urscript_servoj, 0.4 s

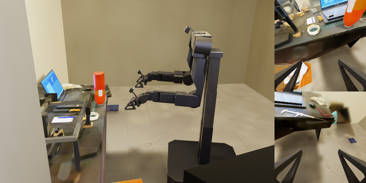R joints -7 8 1 -85 0 -1 35, 615 -267 71, 84 -9 -53, -2 -99 14, 99. L joints 6 -8 0 86 0 0 -34, 613 270 76, 85 9 -52, 1 -99 -15, 100. Torso joints 40. Base. Camera 329 1892 793, 12 -93 -34, -99 -13 0
servoj([-0.1185, 0.1393, 0.0110, -1.4898, 0.0060, -0.0132, 0.6034]) # right
rq_move(3) # right
servoj([0.1079, -0.1466, -0.0003, 1.5087, -0.0047, -0.0068, -0.5953]) # left
rq_move(1) # left
set_torso([0.040])
set_base([0.000, 0.000, 0.0000])

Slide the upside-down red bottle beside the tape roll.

rq_move(2) # left
set_base([0.017, -0.010, 0.0000])
